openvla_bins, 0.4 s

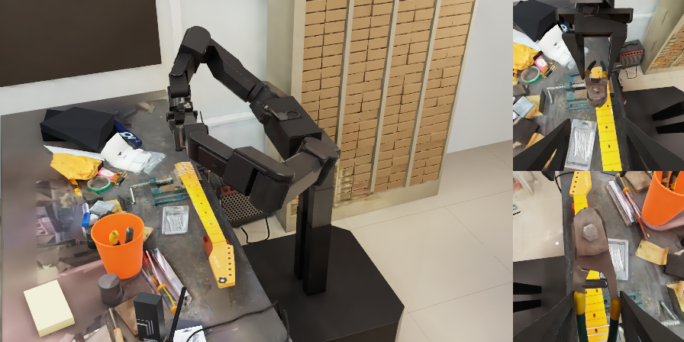R -236 -100 1962, 13 98 -17, -98 10 -16, 43. L -208 -92 1849, -20 8 98, 97 -11 21, 52. Base. Camera 1267, 0 -83 -56

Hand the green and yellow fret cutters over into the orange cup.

128 128 127 127 127 128 0 124 129 132 132 123 126 132 128 128 128
